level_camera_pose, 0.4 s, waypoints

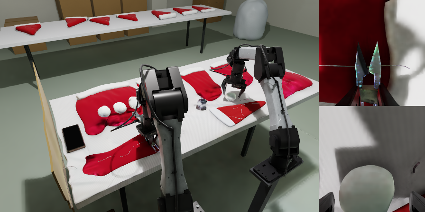R 404 620 1003, 0 100 1, 90 1 -44, 77. L -33 632 644, 1 100 -1, 82 0 58, 20. Camera 659, 0 57 82, 100 0 0
R601655501500600501590501456077 L492658411501600499582500558020

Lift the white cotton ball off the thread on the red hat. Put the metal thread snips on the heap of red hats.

R610644498499600506556506417057 L491653411500600497581501559000
